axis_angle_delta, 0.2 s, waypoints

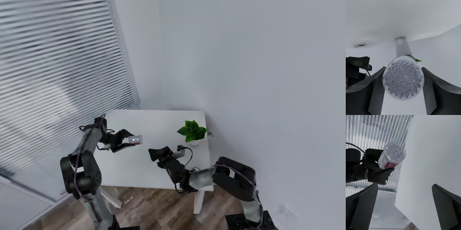R 333 113 140, 92 40 -6, 10 -37 -92, 87. L 426 246 144, 23 -59 -78, 97 8 23, 52. Camera -100 33 867, 70 -4 -71, -9 -100 -3

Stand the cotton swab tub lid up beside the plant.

right position: 0.4 2.2 1.6; rotation: 0.95 -0.29 -0.09 11.9
left position: -0.5 -2.1 0.1; rotation: -0.87 0.47 0.15 10.9; gripper: 3.9
